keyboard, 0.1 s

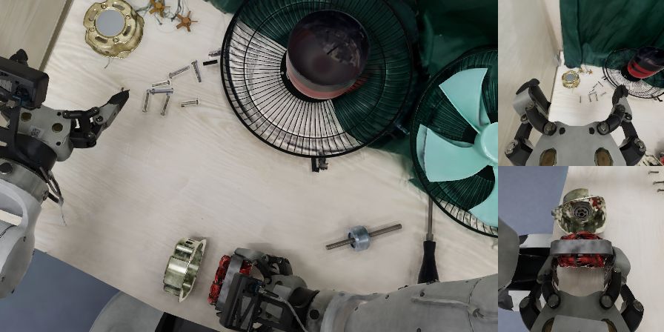R -27 891 -30, -81 53 26, 31 0 95, 89. L -214 721 232, 31 31 90, 94 0 -33, 120. Camera 926, 0 99 16, 100 0 0

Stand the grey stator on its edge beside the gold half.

R> f1 x41
